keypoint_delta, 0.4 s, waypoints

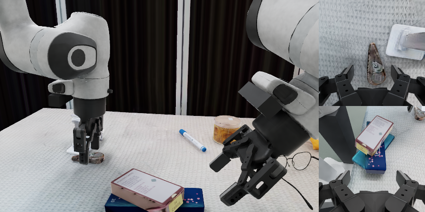R 105 254 354, -66 75 1, 2 0 100, 85. L -178 305 548, -9 100 1, 9 0 100, 68. Camera 333, 0 31 95, 100 0 0

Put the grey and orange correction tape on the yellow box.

R500500500500500496500500505 L501507507505501499502501499
